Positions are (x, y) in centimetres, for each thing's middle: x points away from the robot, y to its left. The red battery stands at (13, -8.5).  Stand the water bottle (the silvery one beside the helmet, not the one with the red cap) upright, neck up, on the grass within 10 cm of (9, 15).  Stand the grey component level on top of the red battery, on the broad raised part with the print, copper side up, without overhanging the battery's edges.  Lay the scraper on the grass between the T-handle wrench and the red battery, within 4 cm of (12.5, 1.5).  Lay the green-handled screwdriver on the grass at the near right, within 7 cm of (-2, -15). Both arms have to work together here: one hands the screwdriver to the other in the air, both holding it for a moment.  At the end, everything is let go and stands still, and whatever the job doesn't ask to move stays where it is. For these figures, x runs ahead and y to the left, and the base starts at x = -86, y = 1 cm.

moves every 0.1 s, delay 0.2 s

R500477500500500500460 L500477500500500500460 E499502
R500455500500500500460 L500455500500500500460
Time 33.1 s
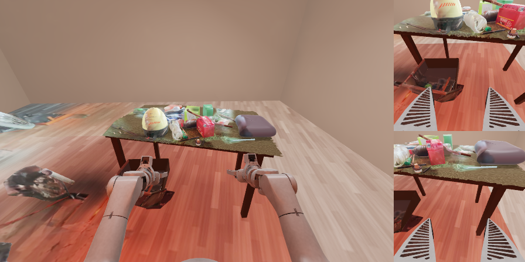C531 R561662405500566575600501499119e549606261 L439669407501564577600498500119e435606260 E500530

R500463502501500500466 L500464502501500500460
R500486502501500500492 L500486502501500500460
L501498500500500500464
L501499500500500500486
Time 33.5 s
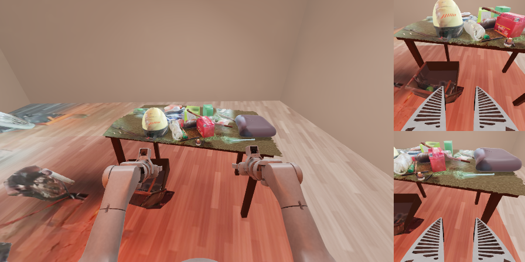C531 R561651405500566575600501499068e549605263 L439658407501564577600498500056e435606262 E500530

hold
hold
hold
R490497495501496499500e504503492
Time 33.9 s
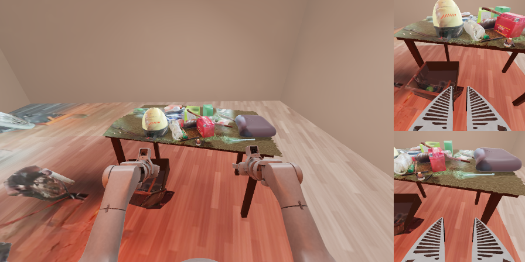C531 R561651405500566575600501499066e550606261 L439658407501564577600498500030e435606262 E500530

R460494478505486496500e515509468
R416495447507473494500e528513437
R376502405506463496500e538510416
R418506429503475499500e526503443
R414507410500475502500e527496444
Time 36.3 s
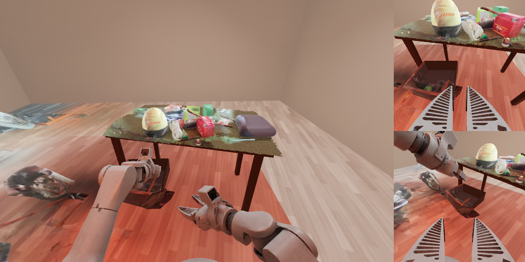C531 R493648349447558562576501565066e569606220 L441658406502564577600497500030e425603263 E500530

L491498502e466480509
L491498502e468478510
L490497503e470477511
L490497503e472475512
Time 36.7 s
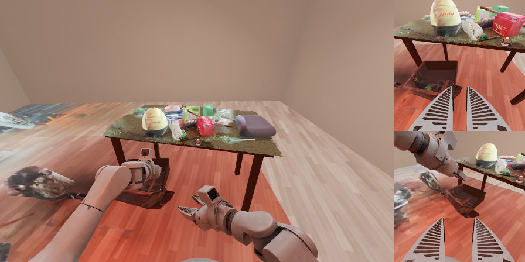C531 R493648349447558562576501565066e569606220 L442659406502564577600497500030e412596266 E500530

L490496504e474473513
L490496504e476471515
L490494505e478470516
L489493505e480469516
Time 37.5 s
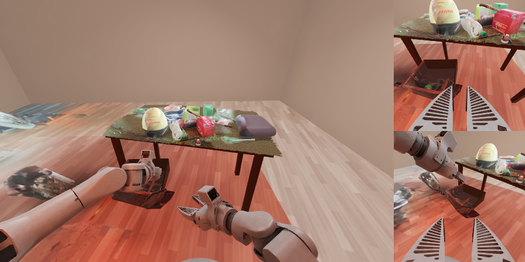C531 R493648349447558562576501565066e569606220 L442661405502565576600498499030e395576277 E500530

L491487510e493466521
L491485511e495466521
L492483512503499500500e497466521
L493483513503499500500e500466522
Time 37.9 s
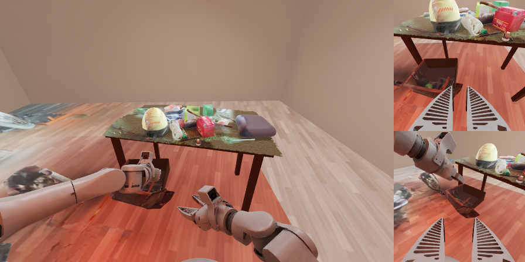C531 R493648349447558562576501565066e569606220 L441662404502566575600499499030e392564285 E500530

L494482514503498499500e503466523
L496480515503498499500e506467523
L497478517504499499500e508467523
L500481516504499498500e511469523
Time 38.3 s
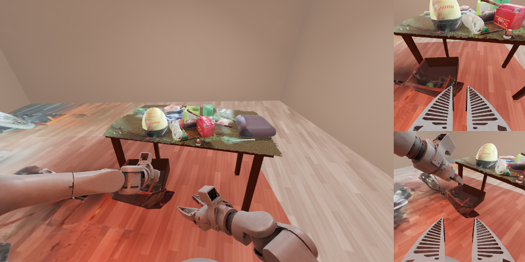C531 R493648349447558562576501565066e569606220 L439663403501567575600500499030e393552294 E500530

L501481516504499498500e515470523
L502481516504499499500e517471522
L504481515503500499500e520472522
L505484513503500498500e516479516
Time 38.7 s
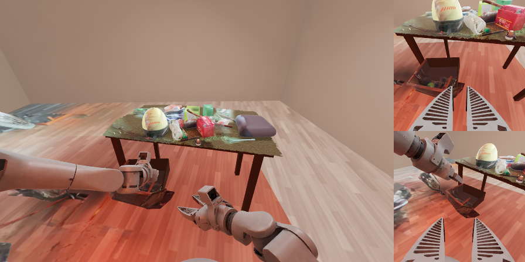C531 R493648349447558562576501565066e569606220 L438662403500566575600500500030e397541302 E500530

L505484514503500498500
L503492508
L500498503
hold
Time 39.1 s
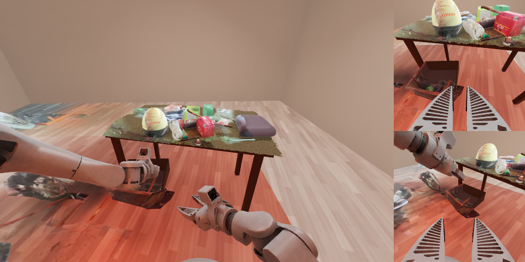C531 R493648349447558562576501565066e569606220 L439658406501564577600499499030e402534307 E500530

hold
L497499498499499500500e499497499
L492495489495499501500e493486496
L486490476490500502500e486472490
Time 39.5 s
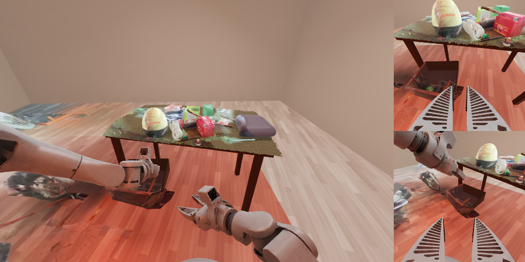C531 R493648349447558562576501565066e569606220 L439658407501564576600499500030e402533307 E500530

L485483464486501503500e480461483
L490476453484503502500e477456476
L499473443483504500500e476457470
L508470439485505498500e478462467
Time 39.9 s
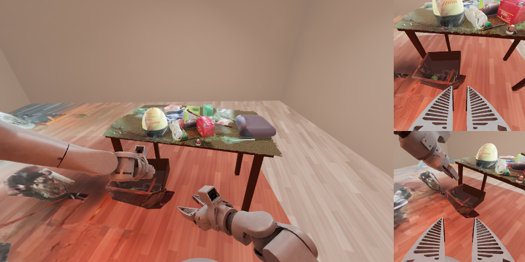C531 R493648349447558562576501565066e569606220 L435656393500576565600501498030e397523303 E500530

L515471441487506497500e481469468
L518473453490506496500e485477472
L513481471494504497500e490487481
L506490488498502499500e495495491
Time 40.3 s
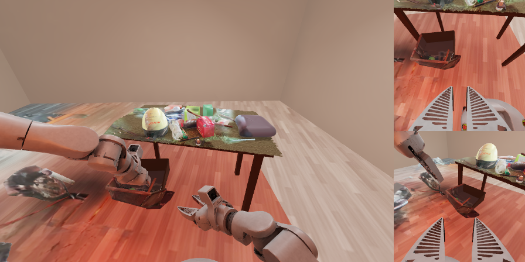C531 R493648349447558562576501565066e569606220 L439647368506589546600498491030e390510292 E500530

L501497496
L499500498
hold
hold
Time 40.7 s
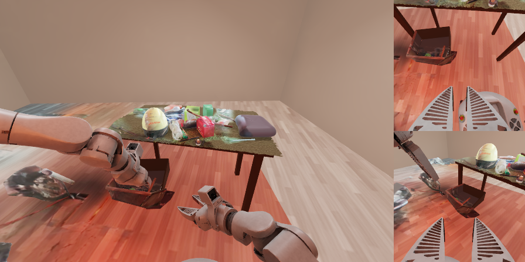C531 R493648349447558562576501565066e569606221 L441643363509590543599496488030e388508289 E500530

hold
B505499499
B510498499
B515498500
B519497500
B520496500
B521495500
B521495500
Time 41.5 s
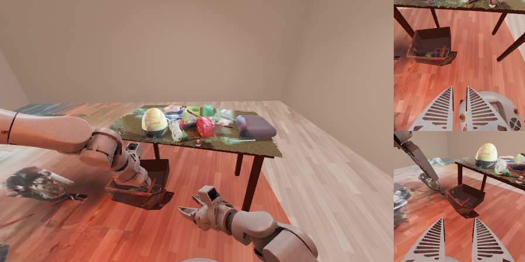C530 R498644352446558562576501565066e576603224 L447640365508590543599496489030e394504291 E500530

B521495500
B521495500
B521495500
B521494500
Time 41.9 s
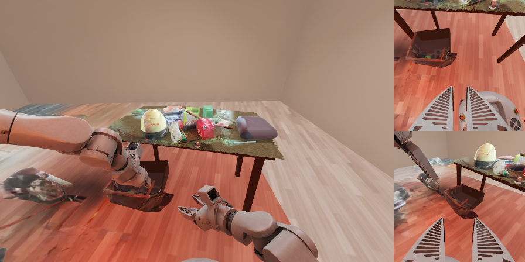C530 R496645352446558562576501565066e573604224 L444641365508590543599496489030e391505290 E500530

B522494500
B522494500
B522495500
B522495500
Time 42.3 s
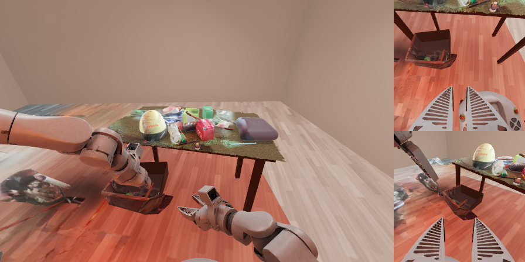C531 R495644352446558561575501566066e573602224 L444639365508590543599496490030e391504290 E500530

B521495500
B521495500
B521495500
B521495500
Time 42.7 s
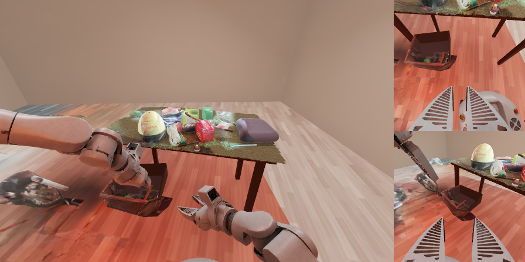C530 R494639357446558562576501565066e572598229 L443635370508590543599496489030e390499296 E500530

B521495500
B521494500
B522494500
B522494500
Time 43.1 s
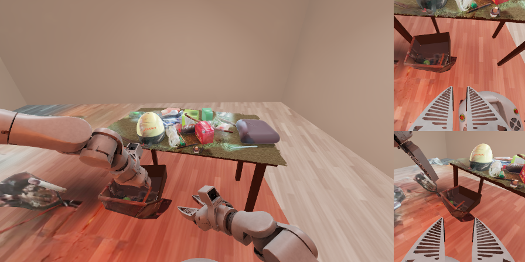C531 R491642353446558561576501565066e569601225 L440638366508590543599496489030e387502291 E500530

B522495500
B522495500
B521495500
B521495500
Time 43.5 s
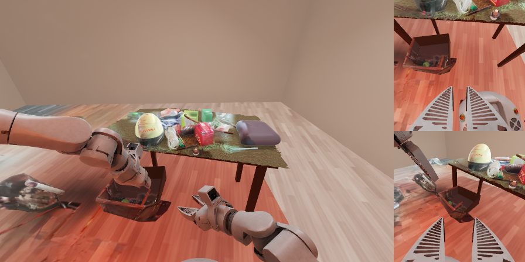C531 R495646358447558562577501564066e570605229 L443642372509590543599496487030e389506299 E500530

B521495500
B521495500
B521494500
B521494500
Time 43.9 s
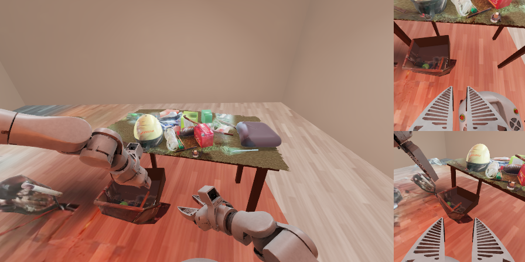C530 R489645354446558562576501565066e566604226 L437641367509590543599496489030e384505293 E500530

B521494500
B521495500
B522495500
B522495500
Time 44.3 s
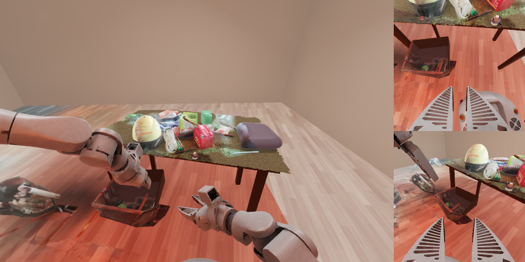C530 R492644354447558563577501564066e567603224 L441640368509590542599496487030e387504294 E500530

B522495500
B522495500
B521495500
B521495500
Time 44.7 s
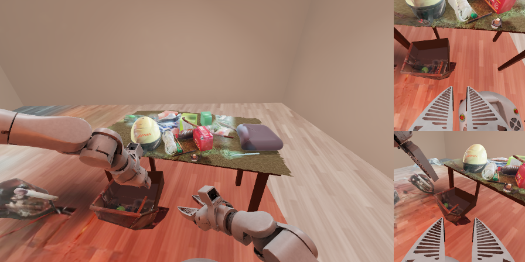C531 R495646353446558561575501566066e572605225 L443642366508590543599496490030e390506291 E500530

B521494500
B521494500
B521494500
B521495500
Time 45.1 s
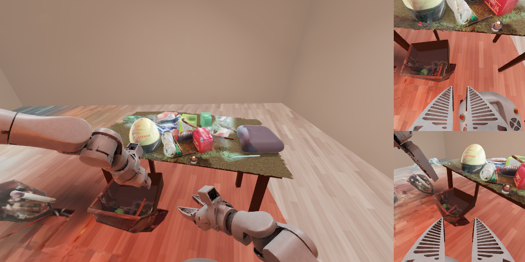C531 R495651353446558562576501565066e572609225 L444646366509590543599496489030e391511292 E500530

B521495500
B522495500
B522495500
B522495500
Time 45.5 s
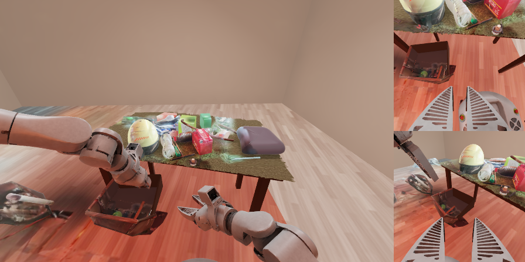C530 R496643352446558561576501565066e573602224 L444639365508590543599496489030e391503291 E500530

B522494500
B521494500
B521494500
B521495500
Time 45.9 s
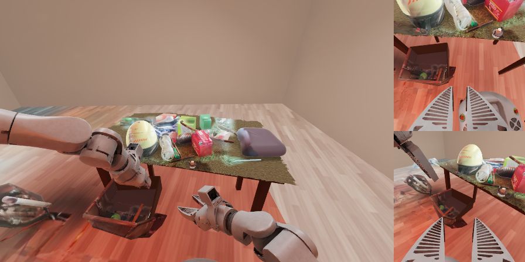C530 R494642353446558562576501565066e571600224 L443637366509590543599496489030e390501292 E500530

B521495500
B521495500
B521495500
B521495500
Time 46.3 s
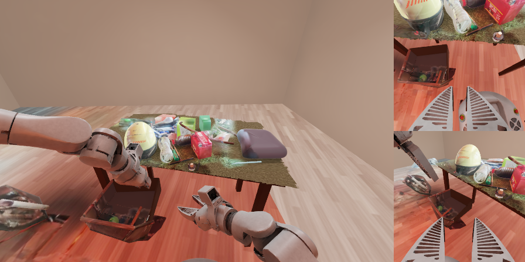C530 R490643352446558561575501566066e569601224 L439638365508590543599496490030e386502290 E500530

B522495500
B522495500
B522494500
B522494500
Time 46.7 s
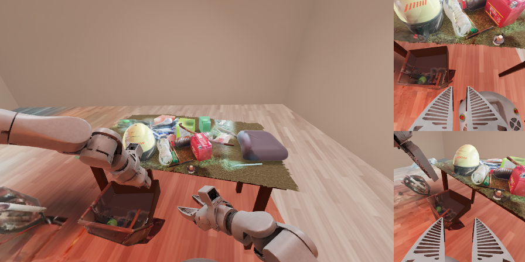C532 R493648352447558562577501564066e569607223 L442644365509590543599496488030e388508292 E500530

B521494500
B521495500
B521495500
B521495500
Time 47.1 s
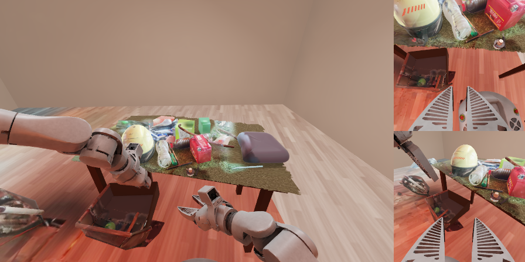C531 R498647350446558562576501565066e575605222 L446642364509590543599496489030e393507289 E500530

B521495500
B521495500
B521495500
B521495500
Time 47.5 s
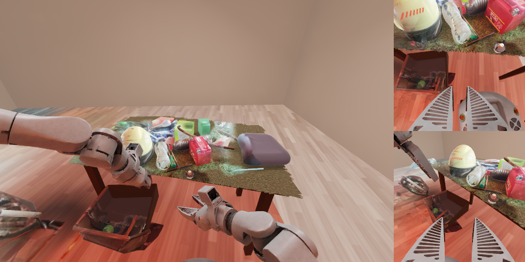C531 R494646353446558561575501566066e572605226 L443642366508590543599496490030e390506291 E500530

B522494500
B522494500
B522494500
B522495500
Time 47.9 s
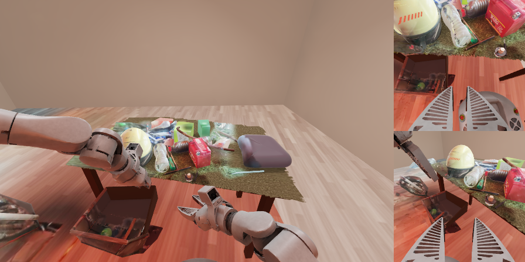C530 R495645353448558563577501564066e570603223 L444640367509590542599496487030e389504293 E500530

B521495500
B521495500
B521495500
B521495500
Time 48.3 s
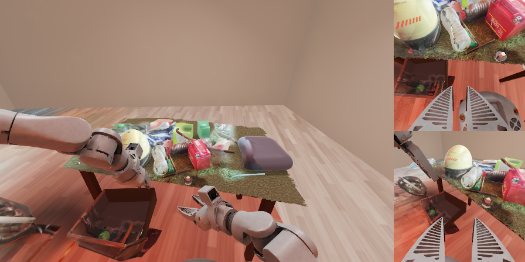C530 R496639352446558562576501565066e573598224 L444635365509590543599496489030e391499291 E500530

B521495500
B521494500
B521494500
B522494500
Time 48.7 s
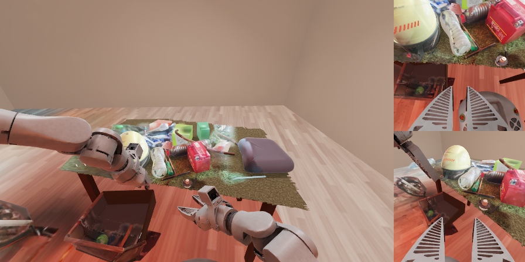C530 R496642357446558562576501565066e573600229 L444637370509590543599496489030e391502296 E500530

B522495500
B522495500
B522495500
B521495500
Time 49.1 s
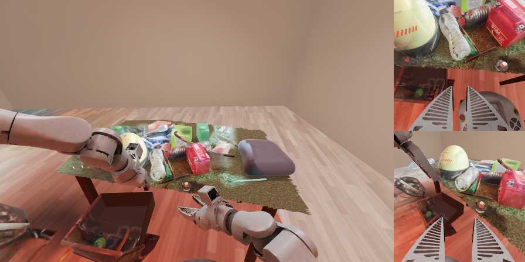C530 R494645354446558561576501565066e572603226 L443640366508590543599496489030e390504292 E500530

B521495500
B521495500
B521495500
B521494500
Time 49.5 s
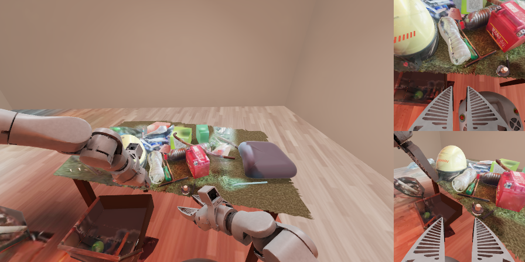C530 R496647349446558562576501565066e573606220 L444643362509590543599496489030e391507287 E500530

B521494500
B521494500
B522495500
B522495500
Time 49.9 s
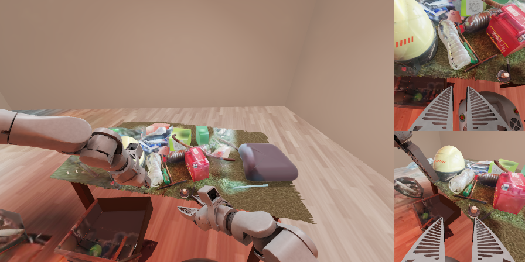C530 R493646355446558562576501565066e569605226 L441642368509590543599496489030e388506293 E500530

B522495500
B522495500
B521495500
B521495500
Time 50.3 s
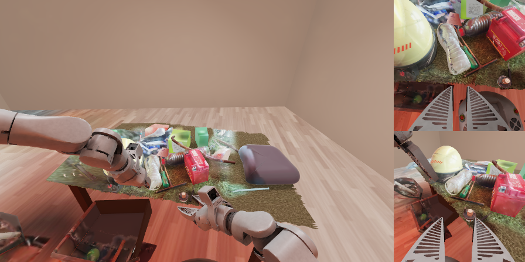C530 R494645354446558562576501565066e571604226 L442641367508590543599496489030e389505292 E500530

B521494500
B521494500
B521494500
B521495500
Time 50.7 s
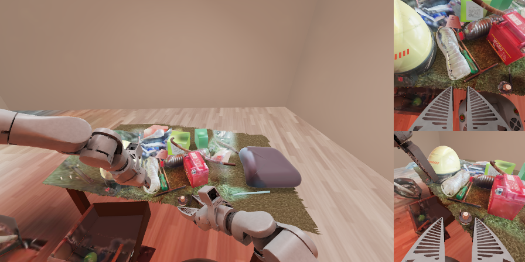C530 R495641355446558562576501565066e571599227 L443636368509590543599496489030e390500293 E500530

B521495500
B517496500
B512497500
B507497500
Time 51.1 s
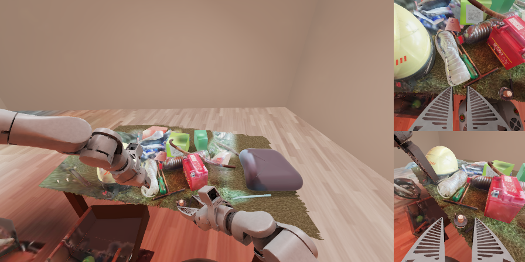C530 R495641354446558562576501565066e572600225 L444637367509590543599496489030e391501292 E500530

hold
hold
hold
hold
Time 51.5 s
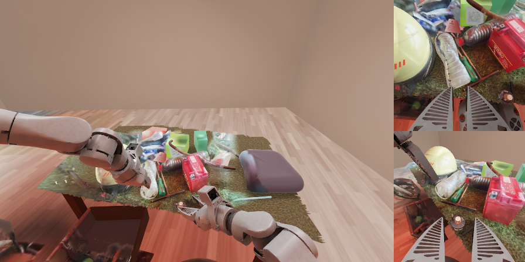C531 R495648350446558561576501566066e572607223 L443644363508590543599496489030e391508288 E500530

R496509505e497501503
R486530515e488504510
R476543521e481505517
R478535518e483504516
R489514511e492502509
R497501506
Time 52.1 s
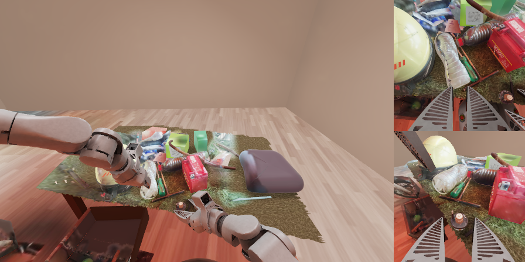C531 R489661354446558561575501566066e568608226 L443644363508590543599496489030e391508288 E500530

R498498503
R498498502
R498498501
R499498501
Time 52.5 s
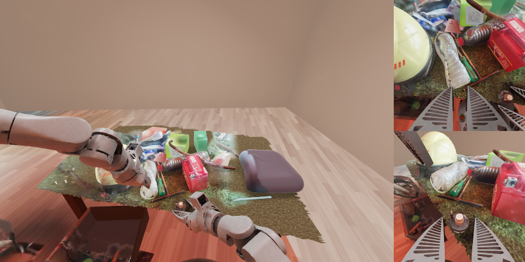C531 R488663356446558561576501565066e567609228 L443644363508590543599496489030e391508288 E500530

R498498501
R498498501
R499498501
R499498501
R498498501
R498498501
R499498501
R499498501
R498498501
R498498501
R499498501
R499498501
R498498501
R498498501
R499498501
R499498501
R498498501
R498498501
R499498501
R499498501
R498499501501500500462
R498499501501500500462
R501479507501500500481
R504458513500500500487
R506444519501500501487
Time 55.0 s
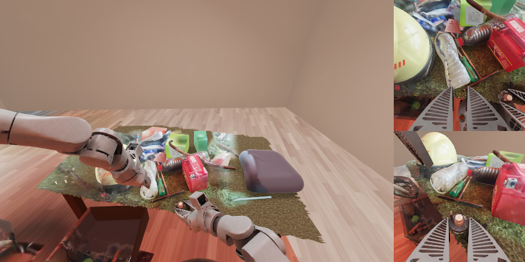C531 R488662356446558561576501565042e567609228 L443644363508590543599496489030e391508288 E500530

R507443520501500501487
R507444520
R507444520
R503464514
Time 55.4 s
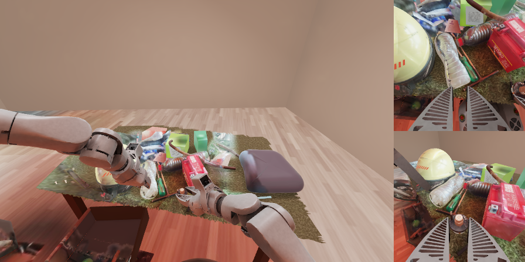C531 R490644362446558561575501566042e566610235 L443644363508590543599496489030e391508288 E500530

R500484507
R500496502
R500497501
R500497501
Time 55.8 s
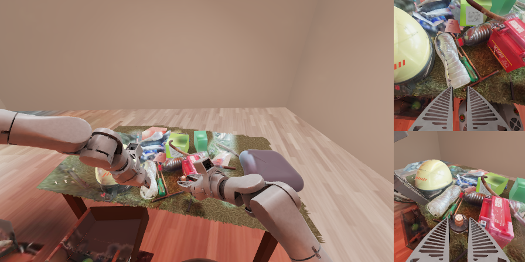C531 R491633366446558561575501566042e565610243 L443644363508590543599496489030e391508288 E500530

R500497501
R500498501
R500498501
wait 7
R502499507e498500503
R509498524501501500490e492500512
R519498544503503500490e486499521
R522496556503503500490e481497529
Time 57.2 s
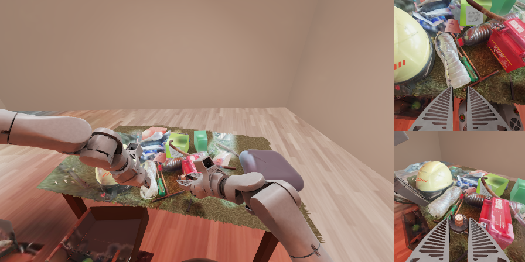C531 R492632368445557561575501566042e564610245 L443644363508590543599496489030e391508288 E500530

R522497557e477494536
R519498551500499500490e476492537
R514501540e478490533
R508503528499498500490e483491526
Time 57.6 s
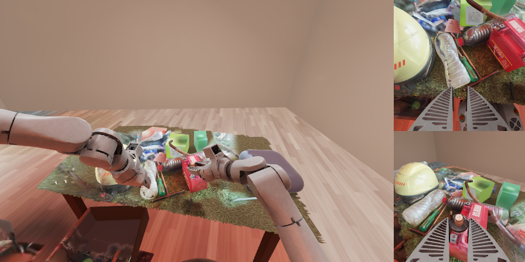C531 R501632388448556564577500564042e557609256 L443644363508590543599496489030e391508288 E500530

R502503515498498500490e489493517
R500500507e495497508
R500499503
hold
